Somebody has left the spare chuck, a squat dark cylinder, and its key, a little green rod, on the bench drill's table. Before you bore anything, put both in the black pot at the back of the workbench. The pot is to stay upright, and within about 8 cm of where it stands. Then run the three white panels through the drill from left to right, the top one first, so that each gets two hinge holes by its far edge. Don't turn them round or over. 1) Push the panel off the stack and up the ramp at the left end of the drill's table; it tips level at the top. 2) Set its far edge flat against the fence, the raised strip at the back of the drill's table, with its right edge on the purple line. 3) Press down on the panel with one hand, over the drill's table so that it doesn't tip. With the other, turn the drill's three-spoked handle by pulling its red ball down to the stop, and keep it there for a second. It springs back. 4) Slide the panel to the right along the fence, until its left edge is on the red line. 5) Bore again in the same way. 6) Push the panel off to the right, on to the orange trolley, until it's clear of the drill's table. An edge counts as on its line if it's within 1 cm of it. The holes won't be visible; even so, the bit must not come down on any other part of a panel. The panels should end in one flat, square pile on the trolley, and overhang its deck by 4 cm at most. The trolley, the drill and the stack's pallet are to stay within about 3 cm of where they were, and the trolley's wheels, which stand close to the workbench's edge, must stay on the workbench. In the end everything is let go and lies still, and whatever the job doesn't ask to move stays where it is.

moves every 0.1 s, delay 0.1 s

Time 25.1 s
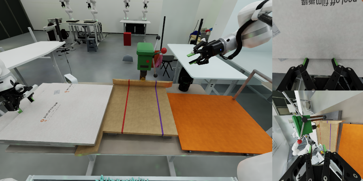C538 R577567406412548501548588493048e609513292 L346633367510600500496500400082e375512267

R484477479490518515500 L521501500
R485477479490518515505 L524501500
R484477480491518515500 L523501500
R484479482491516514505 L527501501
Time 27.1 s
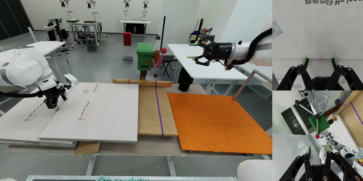C538 R565550392408515537498591458058e603509254 L395632372510600500496500400082e379511267

L530501504
L526500503
L522500503
L518499502
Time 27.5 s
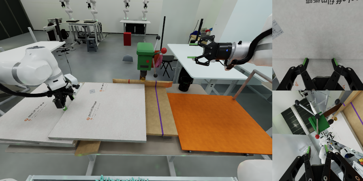C538 R565550392408515537498591458058e603509254 L404633373510600500495500400082e381511270

L518498503
L522498503
L526499503
L529500503
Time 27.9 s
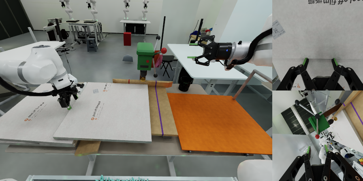C538 R565550392408515537498591458058e603509254 L411632374510599500495500400082e383510271

L530501504
L529501504
L527501504
L520499502
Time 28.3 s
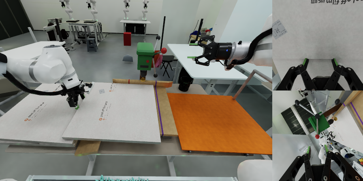C538 R565550392408515537498591458058e603509254 L421632375510600500495500400082e386510274

L514498501
L505485500500500501500
L500473500
L516471498500500502500
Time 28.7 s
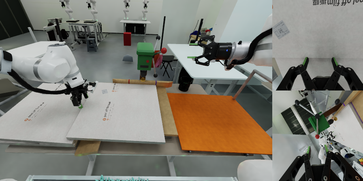C538 R565550392408515537498591458058e603509254 L425628375510600500495501400082e388510274

L531482496499500503500
R490501504 L554496496499500505500
R480503507 L563500498499500504500
R465506514 L565501497500499503500
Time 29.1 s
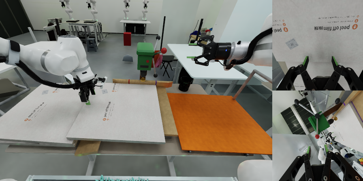C538 R563550393408515536498591458058e603509255 L441621374506600500495500400082e390510274

R459507518 L563501497500499503500
R461506518 L556500497500500503500
R468505516 L551501498499500503500
R477503511 L531509499
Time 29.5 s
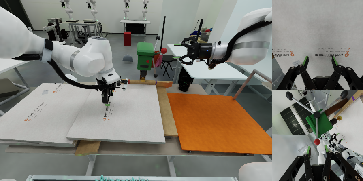C538 R547553399408515536499591458058e602509260 L467621372502600501495501400082e402510280

R480503509 L518516500
R482503508 L504516500
R483503508 L502510501
R491502505500501500460 L500505499
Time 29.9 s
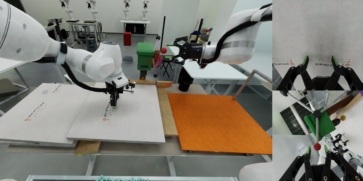C538 R539554402408515536498591458058e602508264 L474625371500600500495500400082e408511284

R498500503500501500460 L500505500
R501499501500500501460 L500506500
R500499500500500501460 L501506500
R500500500500500500466 L500507500
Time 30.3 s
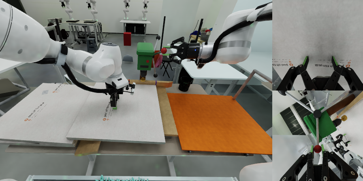C538 R537554403408515536498590457034e601508265 L474627371500600500495500400082e409512284

R500500500500501500468 L500507500
R500500500500501500468 L500508500
R500500500500501500468 L500510501
L500509501
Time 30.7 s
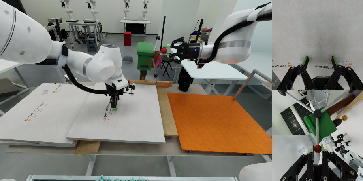C538 R537554403408515536498590457033e601508265 L474628371501600500495500400082e409512284

L500509501
L500509501
L500509501
L500509501
L500509501
L500509501
L500509501
R501507497506500500490 L500509501
R501514494511500499490 L500509501
R501520492516500499490 L500509501
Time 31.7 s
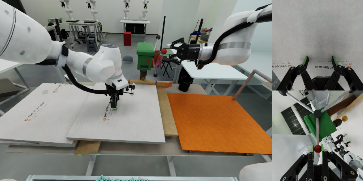C538 R537556402408513537498593462033e601508265 L474628371501600500495500400082e409512284

R501522493517500499490 L500509501
R501525494519500499490 L500509501
R501526495519499500490 L500509501
R501527497519499500490 L500509501
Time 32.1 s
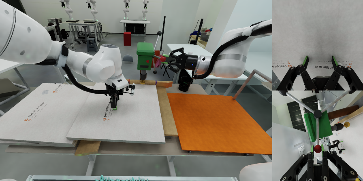C538 R537565399408505540499599487033e601508267 L474628371501600500495500400082e409512284

R501527498519500499490 L500509501
R501527500519500499490 L500509501
R501527502519500499490 L500509501
R501526503518499499490 L500509501
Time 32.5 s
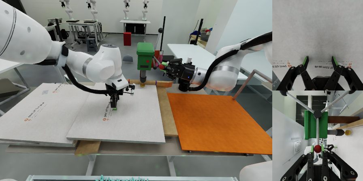C538 R537575398408495540501599516033e602509276 L474628371501600500495500400082e409512284

R501522504515499500490 L500509501
R501514503509499500490 L500509501
R501512503506500500490 L500509501
R501512503506500499490 L500509501
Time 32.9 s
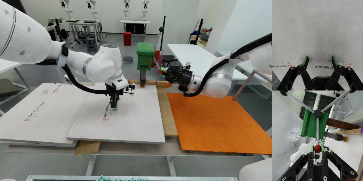C538 R537582400408487537501594534033e602511287 L474628371501600500495500400082e409512284

R501513504506500499490 L500509501
R501511503504499499490 L500509501
R501510503 L500509501
R501511503501500499490 L500509501
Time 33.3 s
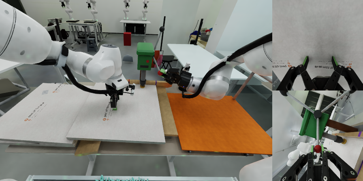C538 R537585400408485537501591541033e602512291 L474628371501600500495500400082e409512284

R501513504 L500509501
R501513504 L500509501
R501514504 L500509501
R501515505 L500509501
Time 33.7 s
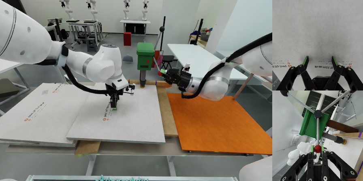C538 R537585401408483536500590543033e602513293 L474628371501600500495500400082e409512284

R501515505 L500509501
R501515505499500497490 L500509501
R501515505499500497490 L500509501
R501515505499501497490 L500509501
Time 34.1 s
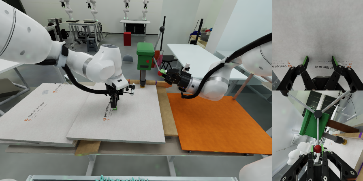C538 R537585401408482535499590543033e602513293 L474628371501600500495500400082e409512284

R501515505499501497490 L500509501
R501515505499501497490 L500509501
R501515505499501497490 L500509501
R501515505499501497490 L500509501
R501515505499501497490 L500509501
R501515505499501497490 L500509501
R501515505499501497490 L500509501
R501515505499501497490 L500509501
R501515505499501497490 L500509501
R501515505499501497490 L500509501
R501511503498501497490 L500509501
R501507502498501497490 L500509501
R501500499494501497490 L500509501
R501493497491501497490 L500509501
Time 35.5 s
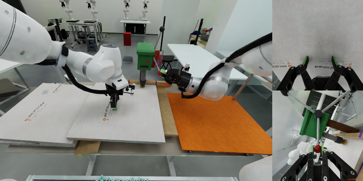C538 R537585400408483535499591542033e602513292 L474628371501600500495500400082e409512284

R501487496486501498490 L500509501
R501484496484500499490 L500509501
R501481497482500499490 L498496501
R501479498481500499490 L496483501
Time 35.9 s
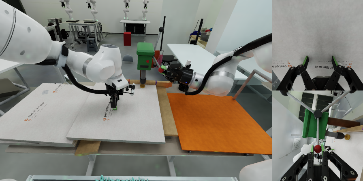C538 R537578399408491539500597523033e602510281 L474628371501600500495500400082e408512284

R501478500481500499490 L476479501
R501478501481500499490 L457483500
R501479503482499499490 L440497501
R501480505482499499490 L436502501
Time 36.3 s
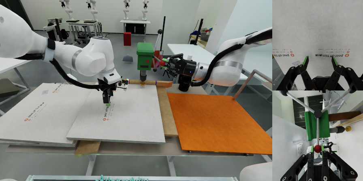C538 R537567399408500540499600496033e602508269 L462621372501600500496500400082e401510280

R501482506483499499490 L434503502
R501483507484500499490 L434502502
R501486507486500499490 L439502502
R501488506488500499490 L442502502
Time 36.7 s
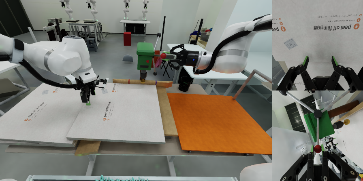C538 R537559401408509538498596472033e602508265 L434621373501600500496500400082e389510273

R501492505491500499490 L461510500
R501495504494500499490 L477518500
R501499502497499499490 L496524500
L500524502
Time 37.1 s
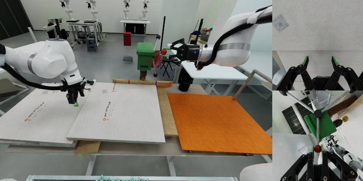C538 R537555403408513537497592461033e602508265 L420626374501600500495500400082e384510271

R501502500 L508515500
R501503500 L513507500
R501503500 L514502500
R501502500 L513502500
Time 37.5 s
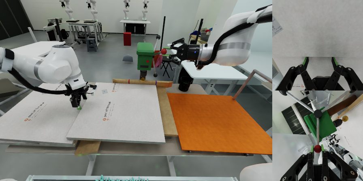C538 R537555403408513537497592461033e602508265 L423631374501600500495500400082e387510274

R501502501 L513502500
R501502501 L515501500
R501502501 L524500500
R501502501 L528501500
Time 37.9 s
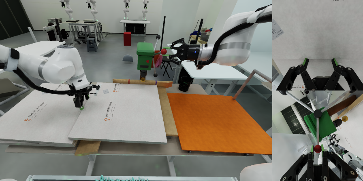C538 R537555403408513536498592461033e602508265 L427631373500600500495500400082e389510275

R501502501 L531501500
R501502501 L531501499
R501502501 L531501500
R501502501 L531501500
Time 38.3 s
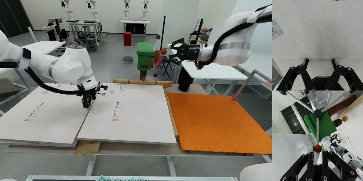C538 R537555403408513536498592461033e602508265 L438631373500600500495500400082e394510278

R501502501 L530501500
R501502501 L531501499
R501502501 L531501499
R501502501 L531501500
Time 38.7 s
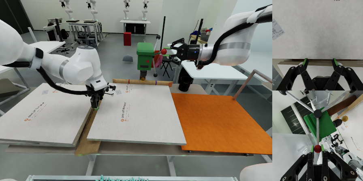C538 R537555403408513536498592461033e602508265 L449631373500600500495500400082e399510280

R501502501 L531501500
R501502501 L530501500
R501502501 L531501500
R501502501 L531501501
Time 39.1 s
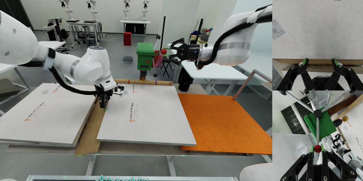C538 R537555403408513536498592461033e602508265 L460631373500600500495500400082e404511283

R501502501 L531501501
R501502501 L531501501
R501502501 L531501500
R501502501 L531501500
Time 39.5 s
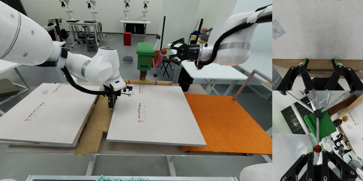C538 R537555403408513536498592461033e602508265 L472631373500600500495500400082e411512286

R501502501 L531501501
R501502501 L530501501
R501502501 L525501501
R501502501 L520501500
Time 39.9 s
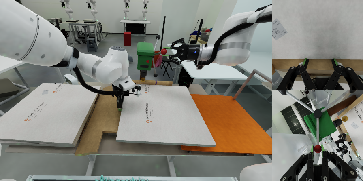C538 R537555403408513536498592461033e602508265 L482631373500600500495500400082e417514288

R501502501 L512496500
R501502501 L507490500
R501502501 L509479498
R501502501 L512472496
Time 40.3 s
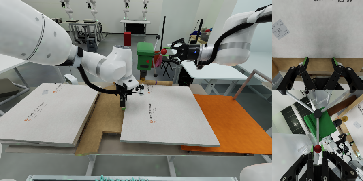C538 R537555403408513536498592461033e602508265 L486628374501600500495500400082e419515288

R501502501 L525483492
R501502501 L535499492
R501502501 L529514494
R501502501 L513518499
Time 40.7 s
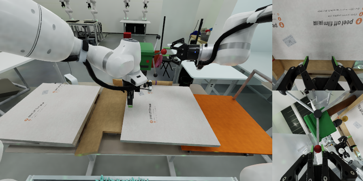C538 R537555403408513536498592461033e602508265 L497623370501600500495500400082e420515287

R501502501 L498512503
R501502501 L499507500
R501502501 L502505499
R501502501 L501506500e500502506
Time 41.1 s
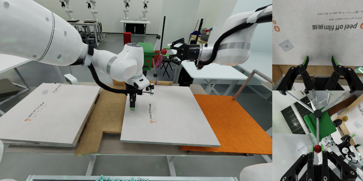C538 R537555403408513536498592461033e602508265 L498626370501600500495500400082e423516289

R501502501 L500507500e500502506
R501502501 L499507501
R501502501 L500508500
R501502501 L501510500
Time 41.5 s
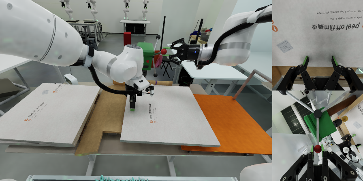C538 R537555403408513536498592461033e602508265 L498628370501600500495500400082e423516290

R501502501 L500509500
R501502501 L500509500
R501502501 L500509500
R501502501 L500509500
R501502501 L500509500
R501502501 L500509500
R501502501 L500509500
R501502501 L500509500
R501506499503501500490 L500509500
R501510497507501499490 L500509500
R501518494513501499490 L500509500
R501522493516501499490 L500509500
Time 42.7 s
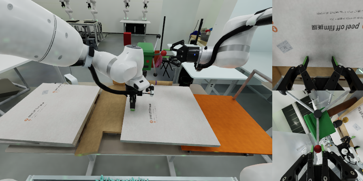C538 R537558401408512537499595468033e602508265 L499628370501600500495500400082e423516290

R500525493518501500490 L500509500
R500526495518500501490 L500509500
R500527497519500501490 L500509500
R500527498519500501490 L500509500
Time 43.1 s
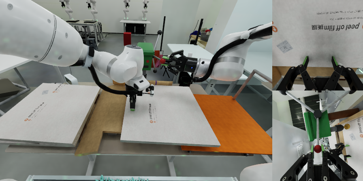C538 R537567399408503539501600495033e602508269 L499628370501600500495500400082e423516290

R501527500518501500490 L500509500
R501526502518501500490 L500509500
R501525503517501500490 L500509500
R501522504515500500490 L500509500
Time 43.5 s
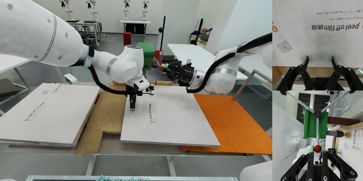C538 R537578399408492539501597523033e602510279 L499628370501600500495500400082e423516290

R500514503509500500490 L500509500
R500512503506500500490 L500509500
R500511503505501500490 L500509500
R500512503506501500490 L500509500
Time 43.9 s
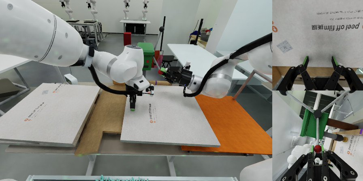C538 R537583400408487537501593536033e602511288 L499628370501600500495500400082e423516290

R500511503504500500490 L500509500
R500510503 L500509500
R500510503501500499490 L500509500
R500512504 L500509500
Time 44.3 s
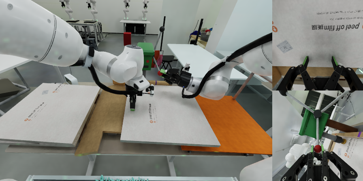C538 R537585401408484536500591542033e602513292 L499628370501600500495500400082e423516290

R501513504 L500509500
R501515505 L500509500
R501515505 L500509500
R501515505499502497490 L500509500
